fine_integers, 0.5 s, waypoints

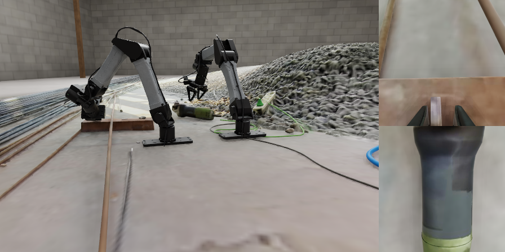R 467 -80 124, 21 24 -95, 70 -71 -2, 97. L 309 454 63, 85 -11 -51, -13 -99 -1, 19. Camera -1052 344 304, 95 -24 -21, -25 -97 -1
46693,-8036,12360,-27465,-11208,-4395,9691,30893,45364,6274,26718,-1881,15272,1922

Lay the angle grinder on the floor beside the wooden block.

46760,-8200,12469,-27501,-11311,-4458,9804,29576,45136,10592,26598,-1881,15126,1972
